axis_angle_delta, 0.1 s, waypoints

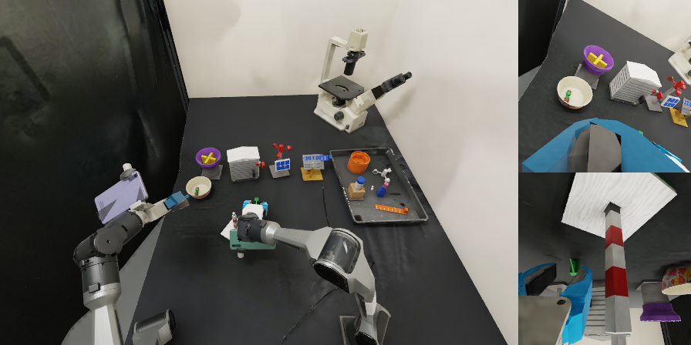R 427 16 44, 69 -7 -72, 12 99 2, 40. L 330 259 266, 86 -16 -48, 9 -88 46, 40. Camera -112 -6 858, 66 1 -75, 1 -100 -1

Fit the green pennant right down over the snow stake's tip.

right position: 0.3 0.0 0.6; rotation: -0.69 -0.40 0.61 1.7; gripper: 4.1
left position: 0.0 0.0 0.2; rotation: 0.21 -0.98 -0.04 0.3; gripper: 4.1
